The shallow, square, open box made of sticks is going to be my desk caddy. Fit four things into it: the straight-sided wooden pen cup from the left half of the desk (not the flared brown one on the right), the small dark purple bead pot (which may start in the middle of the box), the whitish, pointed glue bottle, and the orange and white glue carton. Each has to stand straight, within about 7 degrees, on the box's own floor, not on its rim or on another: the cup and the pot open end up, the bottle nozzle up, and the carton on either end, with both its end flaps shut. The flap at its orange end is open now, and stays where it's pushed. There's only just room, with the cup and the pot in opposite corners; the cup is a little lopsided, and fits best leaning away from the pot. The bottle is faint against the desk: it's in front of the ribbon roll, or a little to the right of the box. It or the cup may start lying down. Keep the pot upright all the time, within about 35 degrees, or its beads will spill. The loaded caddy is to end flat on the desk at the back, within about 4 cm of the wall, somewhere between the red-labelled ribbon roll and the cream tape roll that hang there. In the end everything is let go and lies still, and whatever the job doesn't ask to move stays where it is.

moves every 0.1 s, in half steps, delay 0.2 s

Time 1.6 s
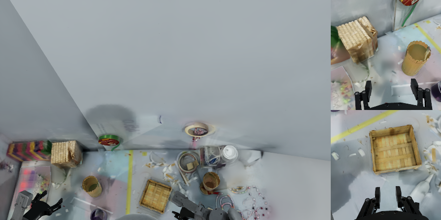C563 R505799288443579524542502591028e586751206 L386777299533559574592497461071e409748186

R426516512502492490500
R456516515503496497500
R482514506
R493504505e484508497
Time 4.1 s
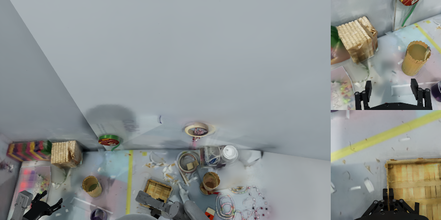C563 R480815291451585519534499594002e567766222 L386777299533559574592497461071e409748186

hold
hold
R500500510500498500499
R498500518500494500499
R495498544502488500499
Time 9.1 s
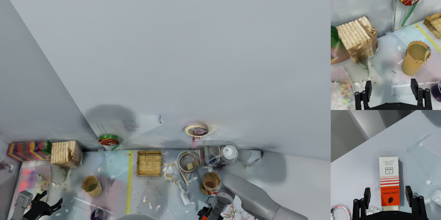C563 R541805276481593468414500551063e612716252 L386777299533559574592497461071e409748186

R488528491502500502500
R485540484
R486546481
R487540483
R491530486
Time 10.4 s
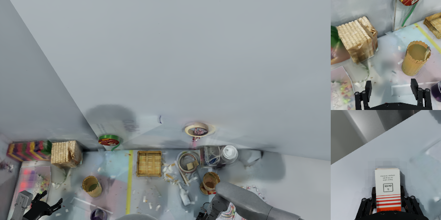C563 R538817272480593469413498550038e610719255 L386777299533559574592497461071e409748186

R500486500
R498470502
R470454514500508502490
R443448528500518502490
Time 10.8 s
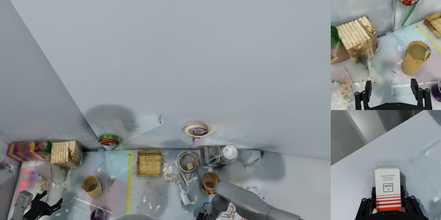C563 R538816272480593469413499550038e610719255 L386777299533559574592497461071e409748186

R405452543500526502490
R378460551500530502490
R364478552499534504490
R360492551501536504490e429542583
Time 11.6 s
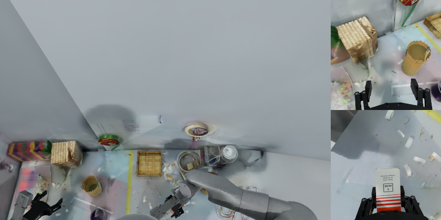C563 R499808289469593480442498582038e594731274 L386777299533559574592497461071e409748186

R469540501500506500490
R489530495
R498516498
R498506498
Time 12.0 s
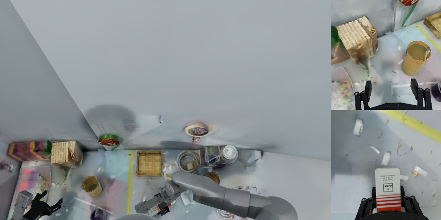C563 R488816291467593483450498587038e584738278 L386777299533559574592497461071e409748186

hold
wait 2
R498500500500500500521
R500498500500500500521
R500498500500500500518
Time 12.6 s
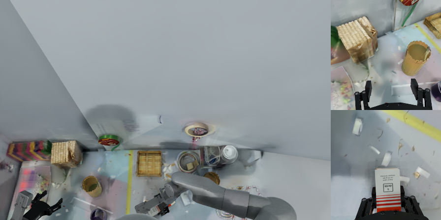C563 R487817291467593483450498587039e583739278 L386777299533559574592497461071e409748186

R500498500500500500505
hold
hold
R507482504 L510506494500508500500
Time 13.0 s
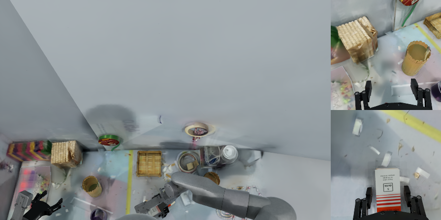C563 R487817291467593483450498587057e584739278 L386777299533559574592497461071e409747186

R515464507 L517512487498516502500
R521448517499520506500 L535528471495532503500e455452480
R524442522495538511500 L552538458495548505500e439436479
R536452522494554519500 L561552446493556505500
R540460523493564523500 L565550447495560503500
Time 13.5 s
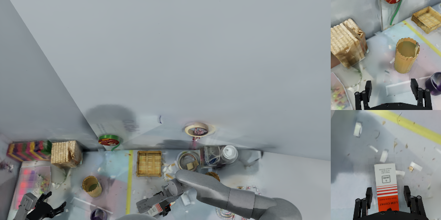C563 R489809293463592485458498591057e588737275 L392780295544559567584499446071e404743184

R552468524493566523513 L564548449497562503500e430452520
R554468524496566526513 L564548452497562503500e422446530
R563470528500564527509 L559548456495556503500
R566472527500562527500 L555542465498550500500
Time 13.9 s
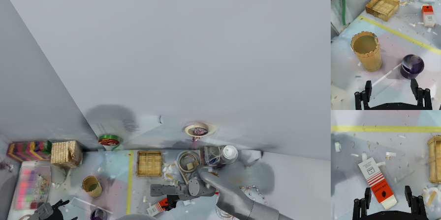C563 R496798300444583504502496600065e601735258 L405789285566562542553501415071e392734186

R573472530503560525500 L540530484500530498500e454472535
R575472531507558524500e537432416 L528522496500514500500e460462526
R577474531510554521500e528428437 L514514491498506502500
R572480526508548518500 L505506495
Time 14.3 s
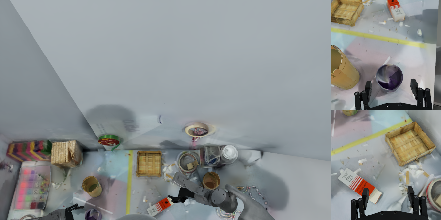C563 R508789310436568535546497589070e611726238 L415796280575562522528501404071e382729193

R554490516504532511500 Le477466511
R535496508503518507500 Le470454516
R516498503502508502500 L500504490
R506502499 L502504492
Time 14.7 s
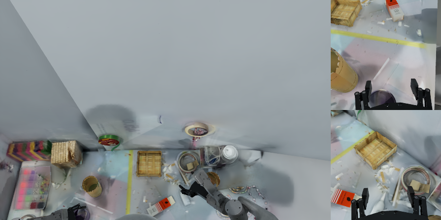C563 R519784316442557558570499571070e615714231 L416797281575562522527501404071e378724195

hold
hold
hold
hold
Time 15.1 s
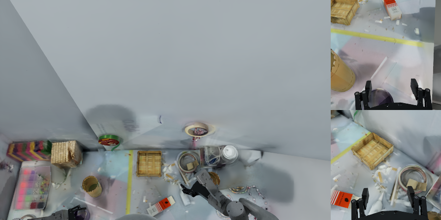C563 R521784316443557559572499570070e616712231 L416797280575563520526500403071e376722196

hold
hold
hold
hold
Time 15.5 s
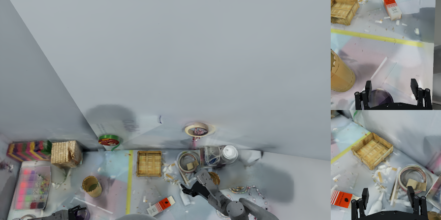C563 R521784316443557559572499570070e616712231 L416798279575563520526500403071e376721196

L484494497500496498500
L471490494500490498500
L433486489498476498500e503466476
L407482486499468496500e506458471
L407500484498470502500
L424510492499474506500
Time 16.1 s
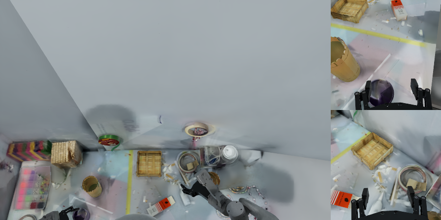C563 R521784316443557559572499570070e616712231 L408794278575560529536499407071e377718193

L463514502499486504500
L492518508499494504500e490490508
L505512507e490488510
L504504499
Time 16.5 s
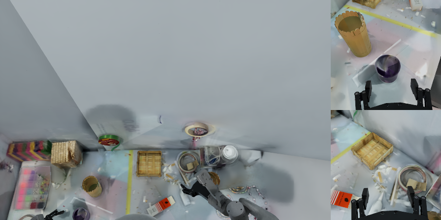C563 R521784316443557559572499570070e616712231 L396796278568562539549500413071e378716190

hold
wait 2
L513512507
L527524516
L540532523
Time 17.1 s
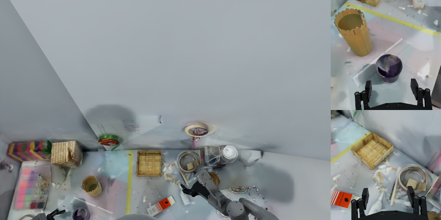C563 R521784316443557559572499570070e616712231 L397798278568563539550500413071e377715191

L545536526
L540532523
L533524519
L517514514
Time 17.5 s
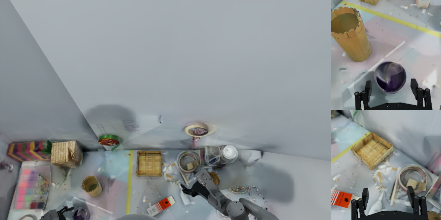C563 R521784316443557559572499570070e616712231 L404805282567563539550500413071e376717194

L508506508
L503504505502500500460
L502502502500498500460
L500502502500498500460
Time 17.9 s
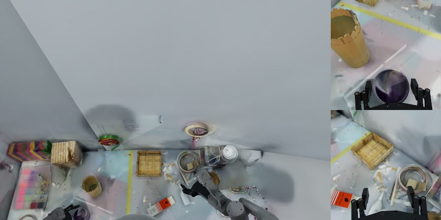C563 R521784316443557559572499570070e616712231 L408807284568562539549500413065e375719196

L500502502500500500460
L500500500500500500460
L498500500500500500460
hold
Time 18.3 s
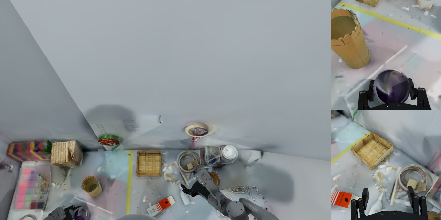C563 R521784316443557559572499570070e616712231 L408807285568562539550500413058e375719196

L498488500
L500474500
L523452507
L545440510500498500490
L576436529502494500490
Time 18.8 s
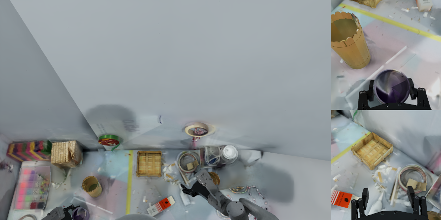C563 R521784316443557559572499570070e616712231 L408804285568563539550499413058e376718195

L597440544502492500490
L610448559502492498490
L610458569502492498490e488536536
L608470577502492498490e481548559
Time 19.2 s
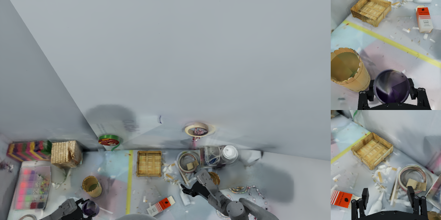C563 R521784316443557559572499570070e616712231 L423793291565563542555499417058e377717193

L605476582504492499490
L601484583504494499490
L596486584502494498490
L593490592502494498490
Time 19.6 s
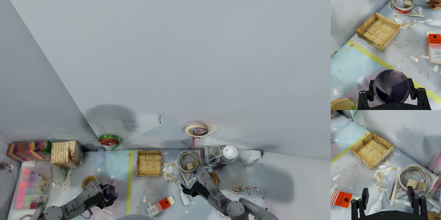C563 R521784316443557559572499570070e616712231 L443790307561563548562499422058e374726205

L591492598504492499490
L590496602505490497490
L594500602505492497490
L582504594502494498490
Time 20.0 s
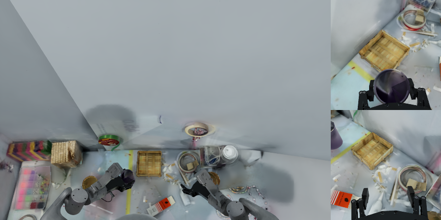C563 R521784316443557559572499570070e616712231 L461790324557564551567500426058e380744224

L574504582502496498490
L549504556e555534549
L534504534e537520528
L515502516
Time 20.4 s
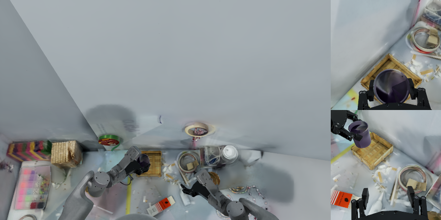C563 R521784316443557559572499570070e616712231 L475792341555563555570500429058e393758240

L505498507
hold
hold
L515504514500498498490
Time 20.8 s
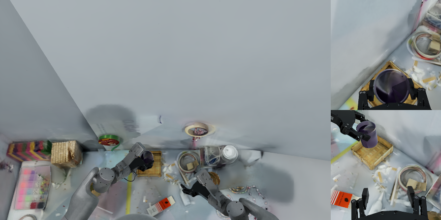C563 R521784316443557559572499570070e616712231 L478793344555563555570500429058e398760243

L531508527
L535524526
L526538522
L514548511
L508548508
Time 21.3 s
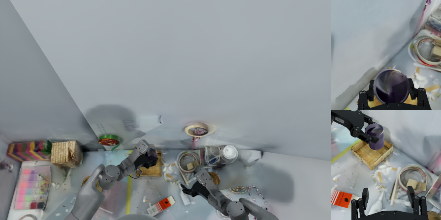C563 R521784316443557559572499570070e616712231 L483797348555562555571500429058e402762246

L508536510
L512522511
L510508510
L507508506
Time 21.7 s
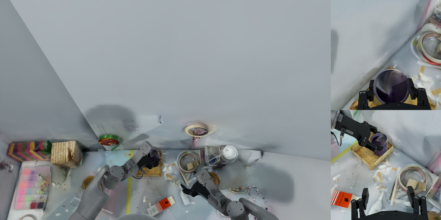C563 R521784316443557559572499570070e616712231 L485805350555563555571500430058e405763247

L503504503
hold
hold
hold
